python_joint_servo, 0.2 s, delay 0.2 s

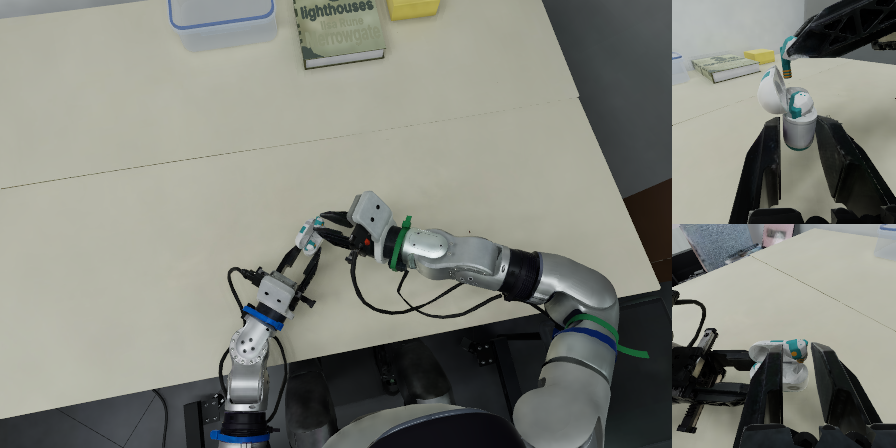R joints -54 -51 58 -16 75 15 -7, 323 29 129, 52 79 -34, 79 -59 -17, 18. L joints -2 21 -12 -7 -16 -4 -28, 300 57 84, 73 -68 -3, -68 -73 -4, 21. Camera 151 52 762, 26 -6 -96, -23 -97 1
right.servo_j([-0.942, -0.882, 1.020, -0.275, 1.301, 0.260, -0.116])
right.gripper.move(0.018)
left.servo_j([-0.030, 0.370, -0.208, -0.130, -0.284, -0.069, -0.490])
left.gripper.move(0.021)

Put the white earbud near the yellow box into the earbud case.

right.servo_j([-0.919, -0.870, 1.035, -0.263, 1.278, 0.245, -0.110])
right.gripper.move(0.011)
left.gripper.move(0.000)
